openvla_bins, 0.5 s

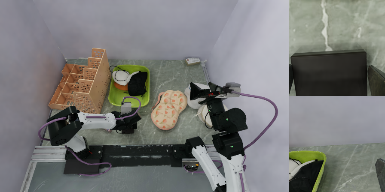R 244 -49 658, -15 -93 33, 95 -4 30, 90. L -105 177 978, 3 -2 100, 100 -1 -3, 76. Camera 957, 4 -52 -85

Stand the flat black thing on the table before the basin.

128 128 128 128 128 128 255 128 128 128 128 128 128 102
